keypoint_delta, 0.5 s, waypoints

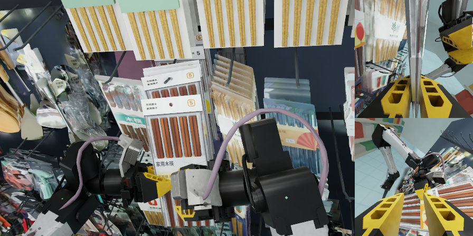R -89 517 361, -91 35 23, 1 -53 85, 35. L -127 590 448, 99 2 -13, -11 -41 -91, 9. Camera 1743, -12 67 73, 98 18 0

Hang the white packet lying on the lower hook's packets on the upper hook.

R500500500500502496500498504 L497488500501502512499493497
